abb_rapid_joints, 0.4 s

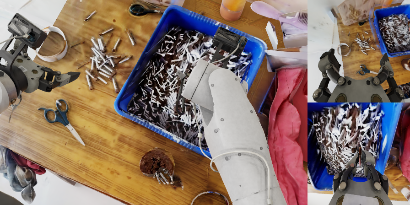R joints -19 -72 20 -65 -25 43 61, 585 -106 72, 40 3 -91, 0 -100 -4, 6. L joints 89 -85 -92 -128 79 -8 -64, 456 230 175, 81 -14 -57, -18 -98 -1, 121. Camera 208 -123 1008, 28 13 -95, 43 -90 0
T_ROB_R: MoveAbsJ [-19.3,-71.5,20.2,-64.8,-24.6,43.2,61.4], vmax, fine, tool0;
T_ROB_R: g_MoveTo 6.2;
T_ROB_L: MoveAbsJ [89.1,-84.7,-92.0,-127.6,78.7,-7.8,-63.7], vmax, fine, tool0;
T_ROB_L: g_MoveTo 120.6;

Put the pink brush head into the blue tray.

T_ROB_R: MoveAbsJ [-21.2,-72.3,22.9,-64.2,-27.7,42.4,62.5], vmax, fine, tool0;
T_ROB_R: g_MoveTo 0.0;
